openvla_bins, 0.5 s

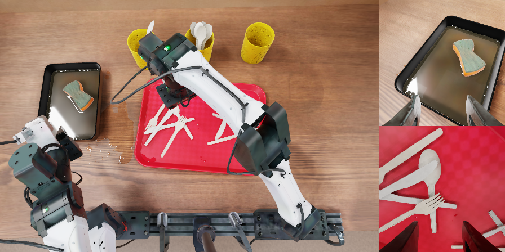R -28 -74 734, 4 28 96, 88 -47 10, 38. L -346 23 652, -41 -56 72, 87 -47 14, 42. Camera 790, -1 -29 -96

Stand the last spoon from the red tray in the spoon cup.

128 131 136 128 129 128 101 128 128 128 128 128 128 110
